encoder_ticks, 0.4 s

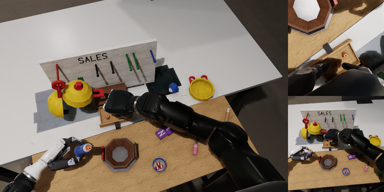R joints -64 -10 47 22 -46 -3 39, 522 81 99, 1 25 -97, 51 83 22, 20, tips -31 88 169, -32 132 176, -32 98 117, -52 101 114, -69 103 109. L joints -19 34 3 12 -9 -12 -51, 417 206 105, -9 -94 -32, 95 -18 24, 26, tips -7 88 173, -7 136 184, 6 98 122, 25 101 123, 44 103 122. Camera 141 72 862, 48 -13 -87, -25 -97 0
1323,1929,2581,2298,1523,2009,2491,20,-31,88,169,-32,132,176,-32,98,117,-52,101,114,-69,103,109,1830,2438,2081,2180,1944,1911,1468,26,-7,88,173,-7,136,184,6,98,122,25,101,123,44,103,122

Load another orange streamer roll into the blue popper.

1317,1935,2580,2439,1534,1942,2434,18,-31,88,169,-32,132,176,-32,98,117,-52,101,114,-69,103,109,1830,2438,2081,2180,1944,1911,1468,0,-7,87,173,-7,135,184,6,98,122,25,101,123,44,103,122
